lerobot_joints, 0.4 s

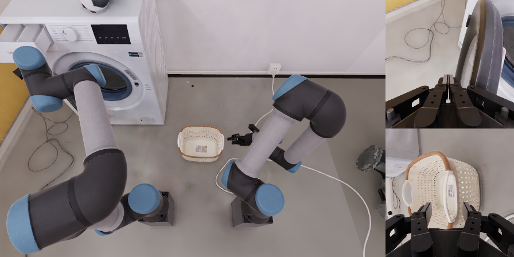R joints -219 -48 142 -159 -44 -39, 407 -180 201, 22 74 -63, -8 -64 -77, 47. L joints -154 -96 100 -115 -77 -30, 388 651 683, 22 36 -91, 85 -52 0, 1. Camera -153 42 1373, 48 2 -87, 1 -100 -1
{"right_j1.pos": -219.0, "right_j2.pos": -48.5, "right_j3.pos": 142.2, "right_j4.pos": -159.0, "right_j5.pos": -44.3, "right_j6.pos": -39.2, "right_grip.pos": 55, "left_j1.pos": -154.0, "left_j2.pos": -96.5, "left_j3.pos": 100.4, "left_j4.pos": -115.2, "left_j5.pos": -76.7, "left_j6.pos": -30.3, "left_grip.pos": 2}

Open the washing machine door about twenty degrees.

{"right_j1.pos": -219.0, "right_j2.pos": -48.5, "right_j3.pos": 142.2, "right_j4.pos": -159.0, "right_j5.pos": -44.3, "right_j6.pos": -39.2, "right_grip.pos": 55, "left_j1.pos": -158.5, "left_j2.pos": -97.0, "left_j3.pos": 100.7, "left_j4.pos": -114.1, "left_j5.pos": -75.3, "left_j6.pos": -34.3, "left_grip.pos": 0}
